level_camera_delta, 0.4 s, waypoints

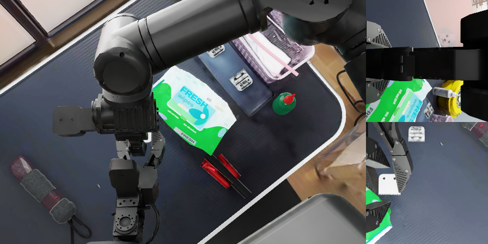R -93 835 136, 0 100 1, -5 -1 100, 59. L -92 866 136, -2 58 82, 100 0 3, 45. Camera 960, 0 98 18, 100 0 0

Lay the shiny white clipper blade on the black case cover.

R500500500500500500501 L498477500500499500493
